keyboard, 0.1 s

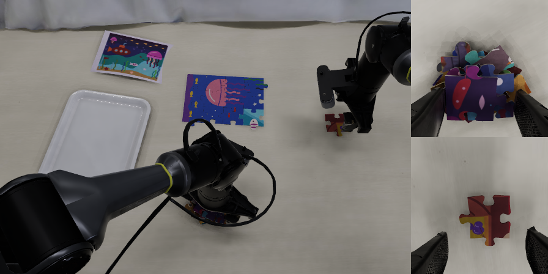R 298 697 429, 0 100 2, 2 -2 100, 65. L 14 713 230, -2 100 2, 88 3 -47, 64. Camera 754, 0 88 47, 100 0 0

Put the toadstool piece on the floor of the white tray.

R> x1 L> x1
